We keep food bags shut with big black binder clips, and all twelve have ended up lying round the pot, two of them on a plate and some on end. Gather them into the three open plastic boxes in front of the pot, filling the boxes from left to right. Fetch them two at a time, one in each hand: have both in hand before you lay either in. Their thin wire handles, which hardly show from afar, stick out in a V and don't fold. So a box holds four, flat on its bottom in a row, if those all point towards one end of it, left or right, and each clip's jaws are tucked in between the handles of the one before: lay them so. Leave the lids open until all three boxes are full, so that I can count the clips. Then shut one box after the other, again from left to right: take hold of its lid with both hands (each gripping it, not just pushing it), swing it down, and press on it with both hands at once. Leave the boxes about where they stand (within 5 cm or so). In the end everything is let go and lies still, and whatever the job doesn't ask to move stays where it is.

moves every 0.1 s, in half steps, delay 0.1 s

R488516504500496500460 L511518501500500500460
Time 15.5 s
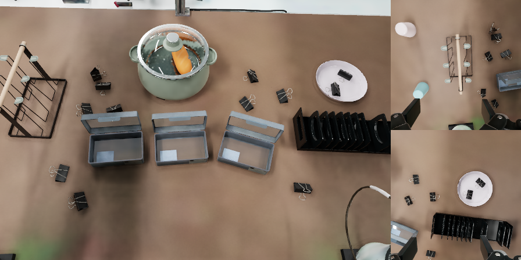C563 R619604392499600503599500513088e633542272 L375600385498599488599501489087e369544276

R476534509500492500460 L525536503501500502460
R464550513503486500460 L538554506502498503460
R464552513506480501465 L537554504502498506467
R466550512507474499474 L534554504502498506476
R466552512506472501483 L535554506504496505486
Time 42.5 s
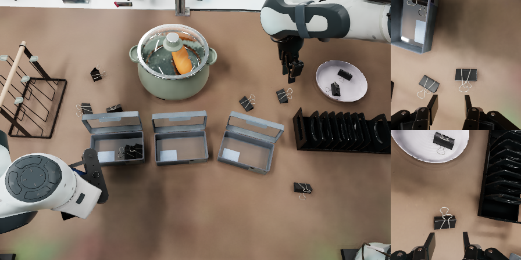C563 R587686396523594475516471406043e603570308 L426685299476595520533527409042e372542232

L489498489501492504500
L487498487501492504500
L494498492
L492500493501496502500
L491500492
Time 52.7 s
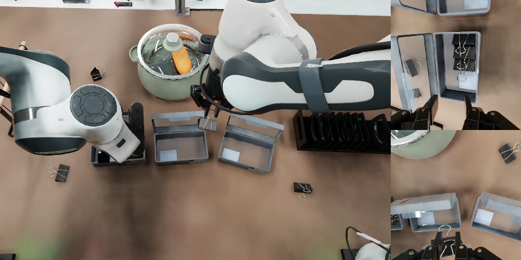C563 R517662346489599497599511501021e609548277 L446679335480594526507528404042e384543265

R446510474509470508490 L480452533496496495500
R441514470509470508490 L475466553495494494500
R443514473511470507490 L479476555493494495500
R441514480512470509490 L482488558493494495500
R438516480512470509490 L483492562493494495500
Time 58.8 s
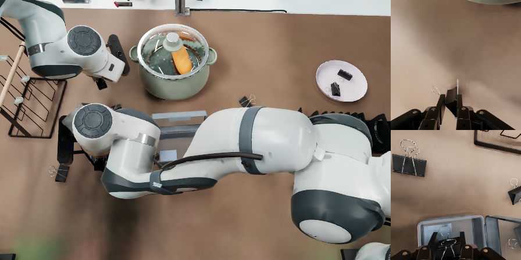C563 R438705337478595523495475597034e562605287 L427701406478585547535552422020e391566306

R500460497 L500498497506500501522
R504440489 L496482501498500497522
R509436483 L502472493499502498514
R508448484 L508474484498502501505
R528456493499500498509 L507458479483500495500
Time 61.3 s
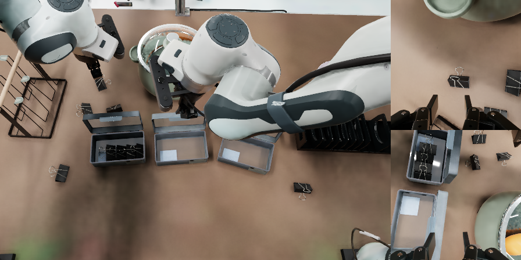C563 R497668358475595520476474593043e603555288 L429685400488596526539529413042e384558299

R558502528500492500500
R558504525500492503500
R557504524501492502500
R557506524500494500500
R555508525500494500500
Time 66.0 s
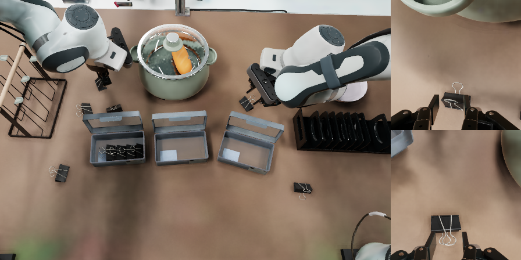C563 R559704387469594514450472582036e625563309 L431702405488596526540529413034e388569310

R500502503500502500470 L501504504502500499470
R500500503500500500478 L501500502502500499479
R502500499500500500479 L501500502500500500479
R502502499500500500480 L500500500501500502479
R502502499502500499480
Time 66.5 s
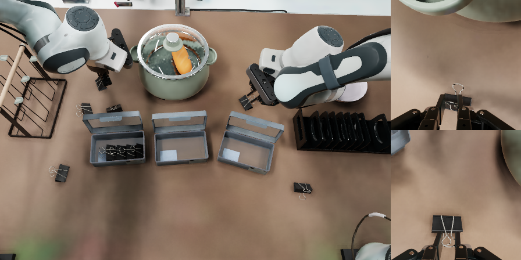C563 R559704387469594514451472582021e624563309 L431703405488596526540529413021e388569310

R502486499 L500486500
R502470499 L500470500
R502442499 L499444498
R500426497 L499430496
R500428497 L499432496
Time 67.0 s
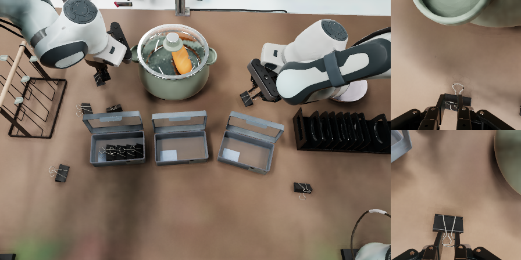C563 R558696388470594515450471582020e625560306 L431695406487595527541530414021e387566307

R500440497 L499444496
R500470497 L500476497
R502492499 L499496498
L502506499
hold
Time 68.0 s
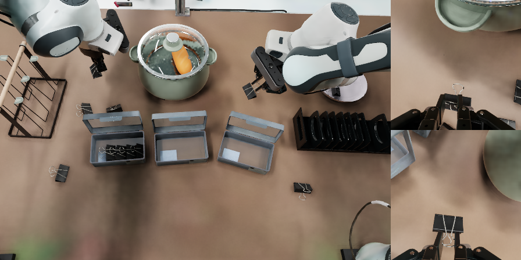C563 R559687387470594515450471582019e626554299 L431686406487596527540530413021e385561303

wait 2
R488484491
R476468483
R466454473498504501490
R464452470
R464456470499504498490
R462458469498506497490
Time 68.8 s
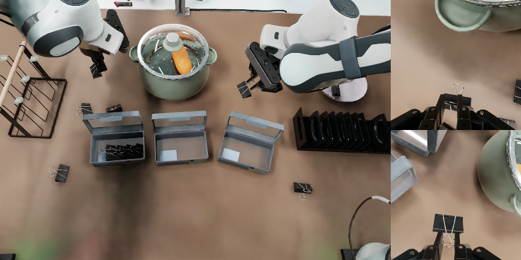C563 R551677382469594515452471583020e624550292 L431686406487596527540530413021e385561303

R464460467499506498490
R464462467499506498490
R464464464
R460466463499504498490
R463470460499506498490
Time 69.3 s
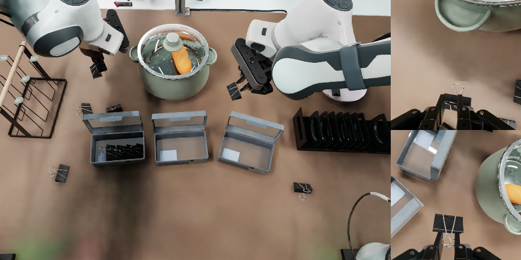C563 R540665372471595515456473586020e621546281 L431686406487596527540530413021e385561303

R462476456499506498490
R461482454499506498490
R461486454499506498490
R463492453
R463494450502506499490
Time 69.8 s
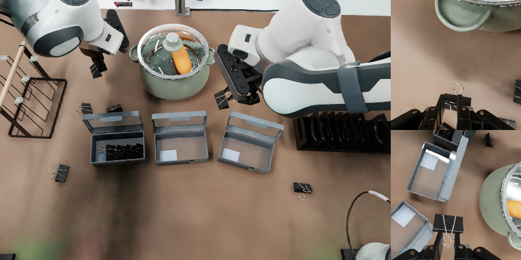C563 R530661360472595515459475588020e620544275 L431686406487596527540530413021e385561303

R465500446502506499490
R463502447502506499490
R463508450499506498490
R461508454499506498490
R458518457
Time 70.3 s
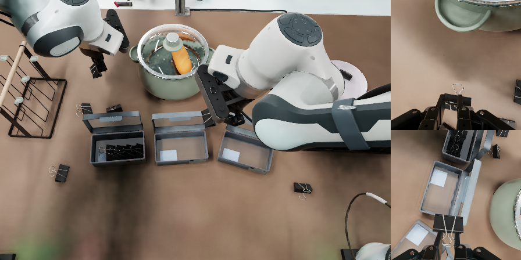C563 R520662346474595515463476590019e618544271 L431686406487596527540530413021e385561303

R455524462500506500490
R451532470500506500490
R450534476500506500490
R450538486
R450542491500504500490
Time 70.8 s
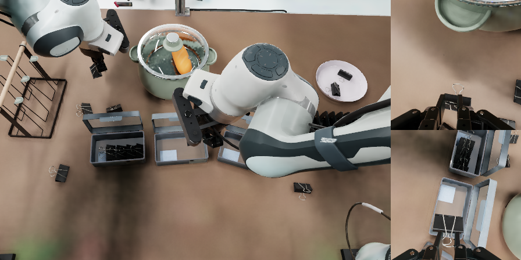C563 R508670335475596516467477592019e612547278 L431686406487596527540530413021e385561303

R449544497500506500490
R453542502502506499490
R471526502
R480520503500504500490
R481518505500506500490
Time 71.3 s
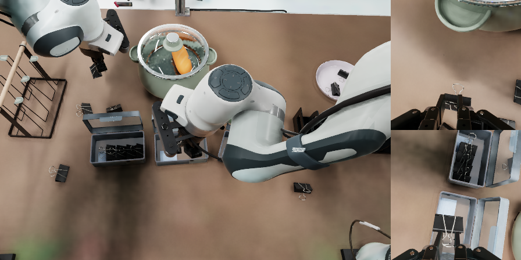C563 R499678334476596516471477593019e605553287 L431686406487596527540530413021e385561303

R475524504
R477524503500504500490
R483518508500506500490
R487516506
R485514504502502499490
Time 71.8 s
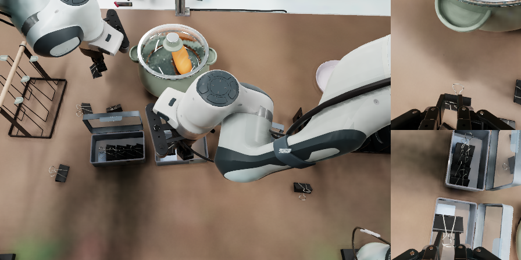C563 R494684335477596516474478594019e601557290 L431686406487596527540530413021e385561303

R492508503
R492506503
R491510505
R488514504500502500490
R488512504
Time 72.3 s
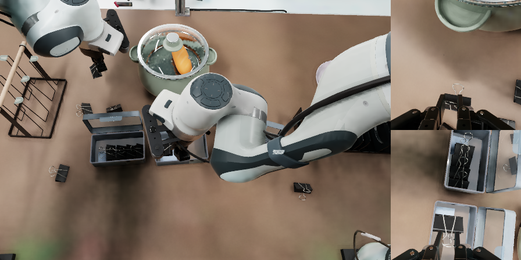C563 R492685335478596517475478594019e599558291 L431686406487596527540530413021e385561303

R492506503
R497502502
hold
hold
hold
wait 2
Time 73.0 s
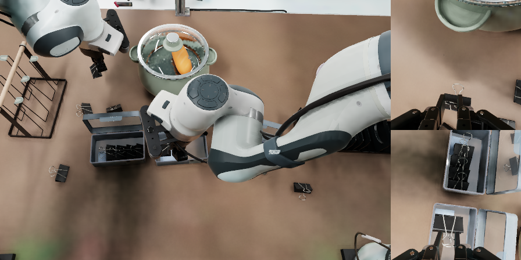C563 R491686335478596517475478594019e598559292 L431686406487596527540530413021e385561303

hold
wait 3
R497514505
R493528508500498497490
R489540509
R487540510500498497490
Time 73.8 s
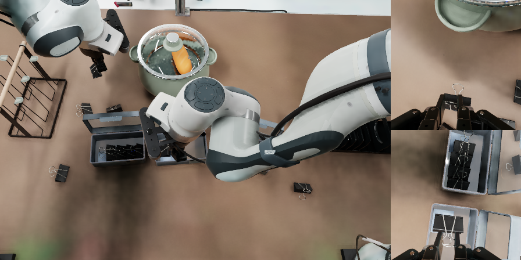C563 R491691336479596517475478594019e596562293 L431686406487596527540530413021e385561303

R492536506
R497534502
R497528500
R496524501
R493520501
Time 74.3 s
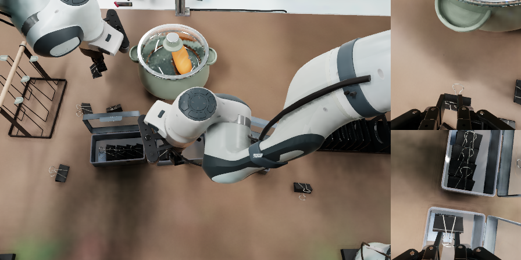C563 R489700337480597517474478594019e591567297 L431686406487596527540530413021e385561303

R492518499
R489512499
R486506501
R490502500500500500514
R498500501500500500514
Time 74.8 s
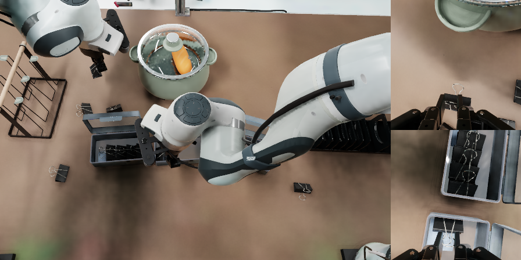C563 R487704337479596517474478594019e588570297 L431686406487596527540530413021e385561303

R502500499500500500514
R502500499500500500508
L510490484
L524478469
R502478499 L534466453500502500490
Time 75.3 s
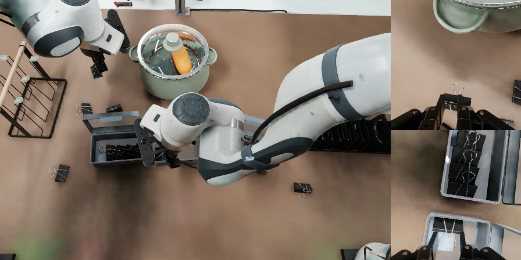C563 R486704337480596517474478594033e588570297 L433685404487596527540529413021e385561302

R502458499 L534464450
R507436489 L528472455499504498490
R511434481 L526476459
R509446483 L519480470
R529458492497502500509 L524476463500502500490
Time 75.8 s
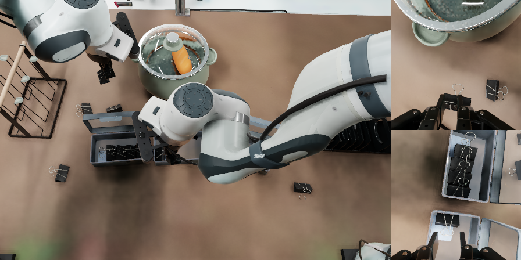C563 R487691335479596517474477594034e593563293 L442677393489596527538529412021e386555294

R548464500496506501509 L531474455500504500490
R563462506494514502507 L533470446500504500490
R562464507491520502500 L533472446500504500490
R559472507487526503500 L533476448498504501490
R560474509487532503500 L535476447498504501490
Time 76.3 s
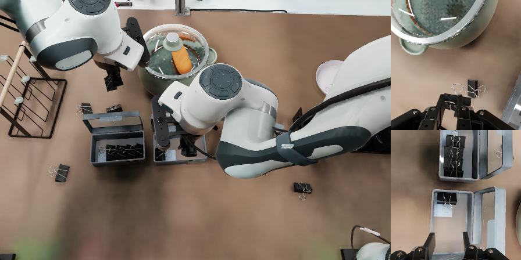C563 R500681337480597515487482598043e603554288 L451670381490596527534529411021e386550286

R560474511488534504500 L535476447
R557476508487534503500 L533478446500504500490
R556480509487534503500 L533484446
R556480512487536503500 L533486446500504500490
R556482512488536501500 L533488446
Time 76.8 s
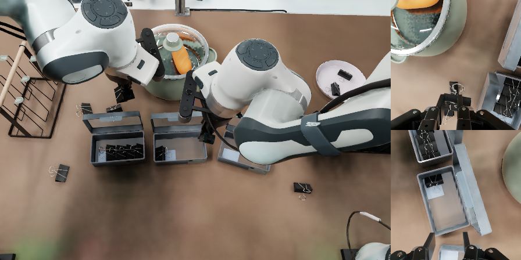C563 R515675341481598510521494598043e612548281 L461664367490596526531528409021e387548279

R558482513487534500500 L533490446500504500490
R558484515487534500500 L533494446
R558486518488534501500 L534496443500504500490
R556490519488534501500 L535498444
R555492518487536500500 L535500444502504499490
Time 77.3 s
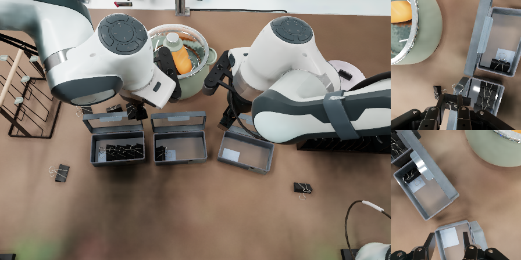C563 R531671347483598506553504585043e617545275 L471662352492596526527528408021e388546274

R555492521487536500500 L536508449
R556492522489534499500 L536512449500504500490
R556496522489534499500 L539520456
R554498523489536499500 L543528461500504500490
R553500525489536499500 L545538472
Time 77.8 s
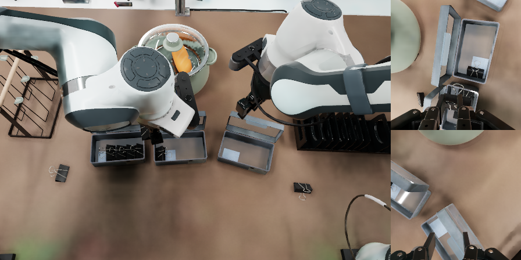C563 R547670354485599501581512557043e621544274 L483666337493596526523527406021e392548274

R554502526489534499500 L545544480502504499490
R552502528489534499500 L543548494503506500490
R549504527488536497500 L543550499
R545506528489534496500 L534542504502504499490
R538506526490528497500 L523532507
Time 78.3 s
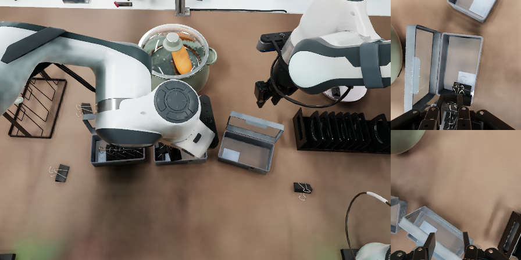C563 R561671361486599496595514528043e623544276 L493678334494596527519527406021e400553282

R529504518493520498500 L511516507
R521504511496516498500 L512516506500502500490
R517504512496514498500 L514518504500504500490
R512504509497508500500 L509514505
R512502509497508500500 L509512505502504499490
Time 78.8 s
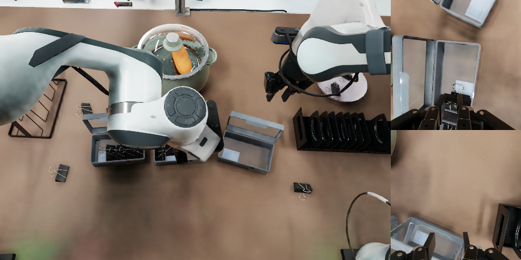C563 R568672366487599494599513510043e624545278 L496683335494596526517527405021e403557286

R509500505496508498500 L509510505
R512502506496508498500 L509514505
R507502505 L507510505
R505502503498504501500 L505506503
R505500503497504500500 L505508503
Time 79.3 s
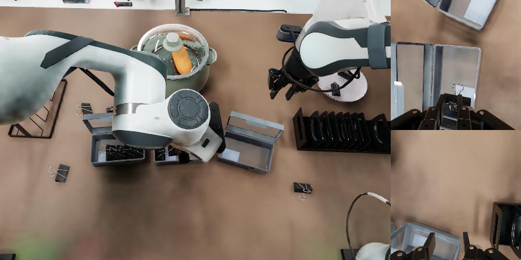C563 R571672367488599493599513502043e624545280 L498686336495596527515527405021e405559288

R507502505497506500500 L508512507
R505502503 L509512505502502499490
L505506503
hold
hold
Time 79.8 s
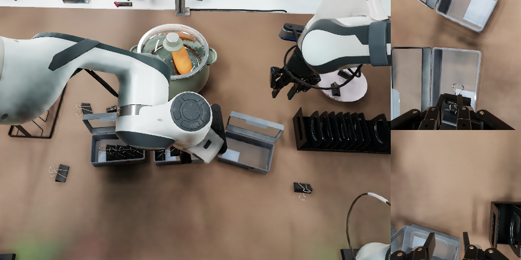C563 R572673368488599492599512499043e625545281 L499688336495596527515527405021e407561289

hold
hold
hold
R517504512499508498500 L501514504498502501490
R536508523496514498500 L502530506498504501490
R552512533492524496500 L501542504
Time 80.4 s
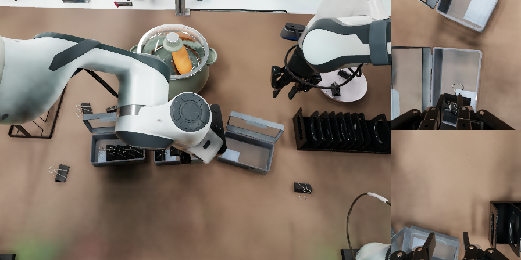C563 R576673370488599492599512494043e625546282 L499691337495596527513527405021e407561290

R550512534491534495500 L498542501
R549510533492536493500 L496532501
R550510532492536493500 L494528499
R552510533492536493500 L491524502
R551510536491534492500 L490520500
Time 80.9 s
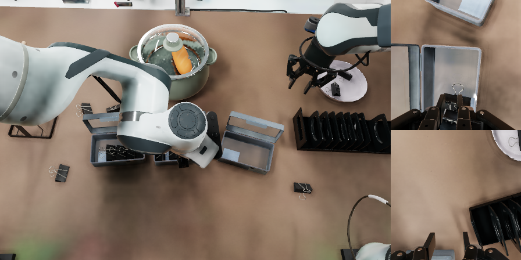C563 R588676378489599488593506463043e627548288 L498699337495596527513527405021e409565292

R550510534491534492500 L487514500
R550510534491536492500 L486510498
R552512533492536493500 L492504499500502500514
R552512533491534492500 L498500501500502500512
R552510533491536492500 L500500500500500500512
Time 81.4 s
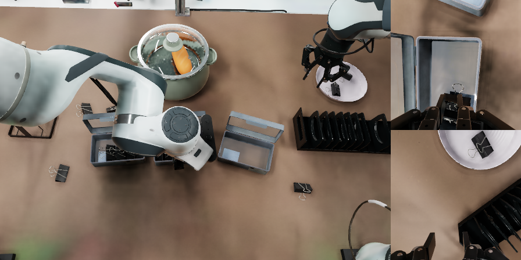C563 R602679387491598483575496434043e629552296 L495702337496596527512527405024e409565293

R550508534493536491500 L500500500500500500505
R549510533493534491500
R549512533493534491500
R551510536491536489500 L502482499
R553510535491536489500 L502462499
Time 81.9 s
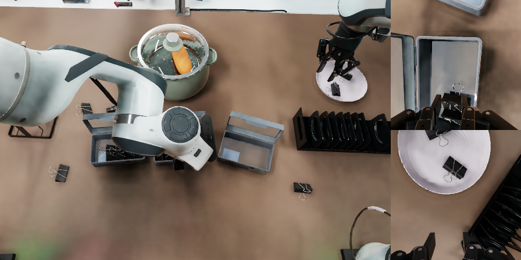C563 R617682396493597479544484412043e630558304 L495701337496596527512527405032e408564292

R538506526493530491500 L497438490500500500509
R525506519495526491500 L494432482498500501509
R516502513497522492500 L494440479498500501507
R516502510497522492500 L480444490498502501500
R516502510494526492500 L465446497498506501500
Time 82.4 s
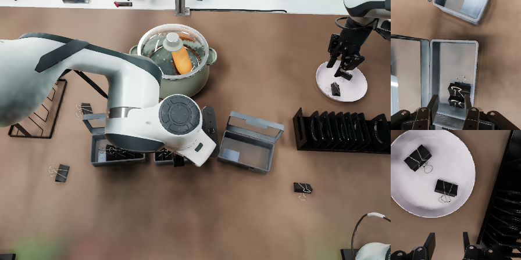C563 R624684401494597476522477405043e631563310 L495686335496596527512528405041e403557286

R512502509495522494500 L463454501497506500500
R513502513495526491500 L464458506496514501500
R517504512494532489500 L460464511496524501500
R521504514494526489500 L450462524494526499500
R521504517497518492500 L448466528494526499500
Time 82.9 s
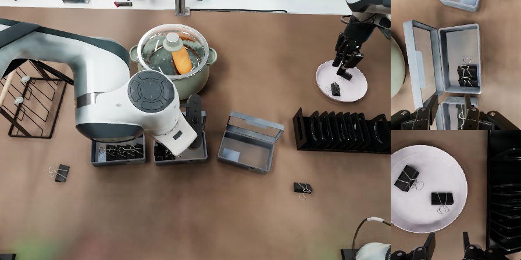C563 R630685404496596472493471404043e630566313 L483673338500597526495526404041e393549278

R510502510498508497500 L454476532494526499500
L456478538496526498500
L454480539496528498500
L454480539497528500500
L455488540497526500500
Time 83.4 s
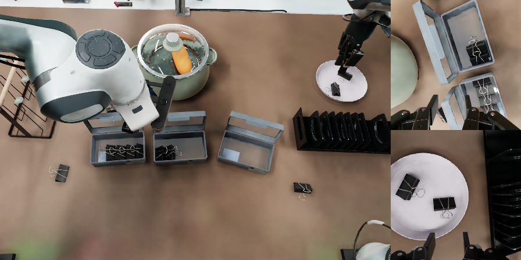C563 R631685405496596471489471405043e630569315 L472667348505597523473523407041e386545273

L455494540499526498500
L452506543498528497500
L453514540498528497500
L456522538499526498500
L459526538500526497500
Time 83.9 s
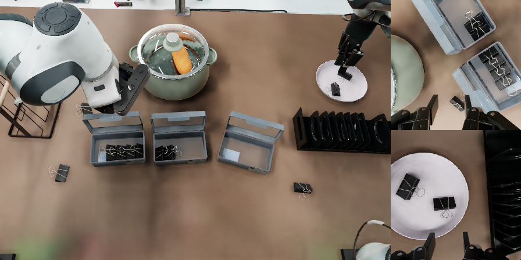C563 R631685405496596471489471405043e630569315 L458668360512597519448522417041e382545274

L460532537500528497500
L457534536499528496500
L460538534500526497500
L465536530500524497500
L479524519500514497500
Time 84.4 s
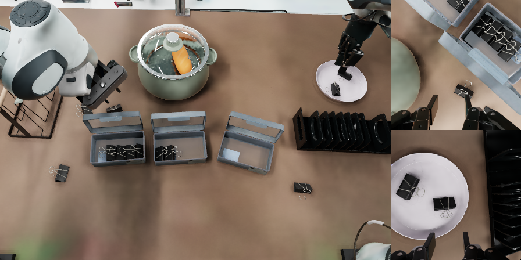C563 R631685405496596471489471405043e630569315 L447677369517597516431524432041e379547281

L490514513500516497500
L495510509502526496500
L487516513502528496500
L484518515502526496500
L490514510502520496500
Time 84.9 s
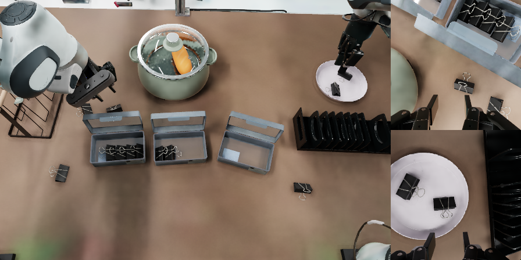C563 R631685405496596471489471405043e630569315 L442681373522596514419526448041e377549286

L495510509500514497500
L493510508500510497500
L499506506
L498506504502506499500
L497506505502510499500
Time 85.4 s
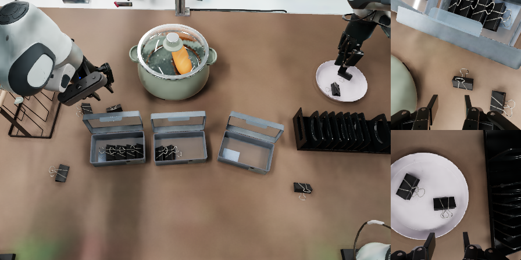C563 R631685405496596471489471405043e630569315 L440684375526596512414528458041e374550290

L493510508500510497500
L493510508500508497500
L500504503
L504500499
hold
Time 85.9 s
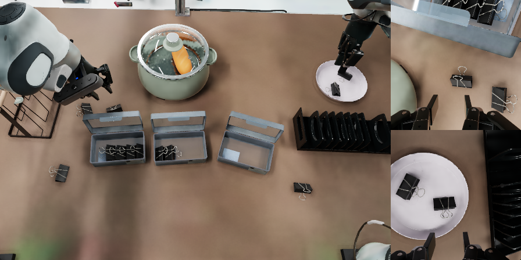C563 R631685405496596471489471405043e630569315 L439686376527596511412529463041e373552292

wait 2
R506514495 L508518491
R511528489 L516536482
R516546488502498499500 L519554482
R514554489503496500500 L514558489
R509552493 L508552497
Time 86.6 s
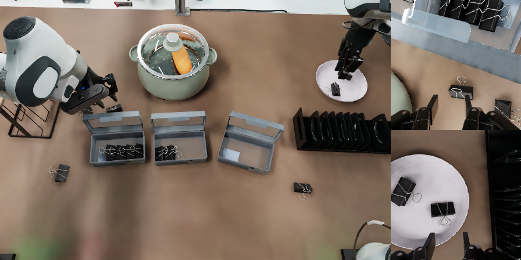C563 R633692403497596471490471405043e630569316 L442693372528595511412530463041e374554296

R506544495500496500500 L507544499
R502536499 L505532503501498502460
R500532500 L504526505500498500460
R500526500500500500460 L502514503500500500461
R500522500501500502460 L500504503500500500471
